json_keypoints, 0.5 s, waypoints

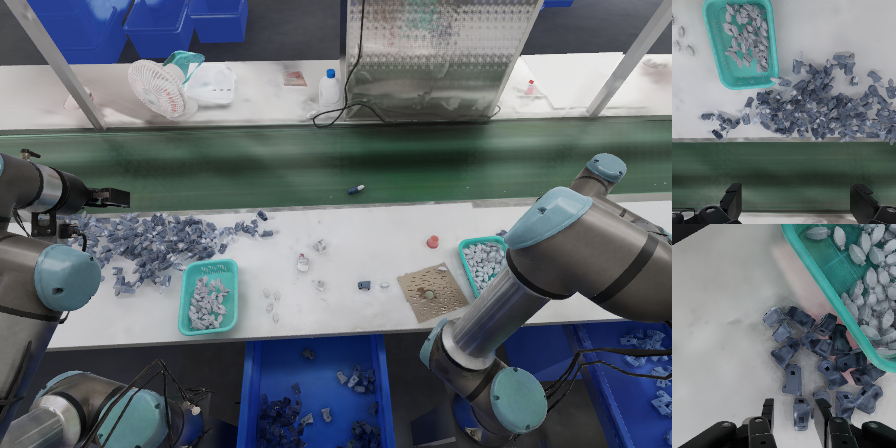R 449 -664 95, 0 0 -100, 50 87 0, 37. L 381 440 428, 48 -1 -88, 2 100 -1, 87. Camera -93 -2 1047, 54 -4 -84, -5 -100 1
{"right": {"points": [448.7, -664.5, 214.8, 434.7, -688.7, 94.7, 462.9, -639.3, 94.9]}, "left": {"points": [323.6, 441.3, 533.5, 381.9, 493.3, 427.7, 380.2, 385.9, 428.5]}}

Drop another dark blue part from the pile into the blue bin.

{"right": {"points": [444.2, -661.9, 138.0, 430.3, -686.0, 17.9, 458.4, -637.0, 18.1]}, "left": {"points": [323.6, 441.4, 533.5, 381.9, 493.4, 427.7, 380.2, 385.8, 428.5]}}
